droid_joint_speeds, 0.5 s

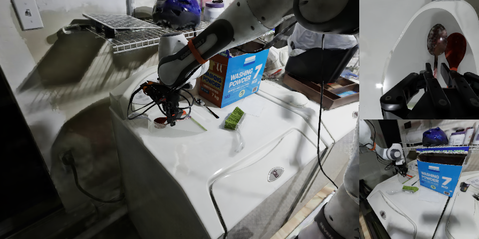R joints -1 25 11 -110 -8 134 109, 616 109 15, -1 1 -100, 100 -4 -1, 21. Camera 5 511 539, 66 -48 -57, -57 -82 3

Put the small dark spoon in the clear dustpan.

[-0.06, -0.24, 0.01, -0.10, -0.04, -0.07, -0.33, 0.32]
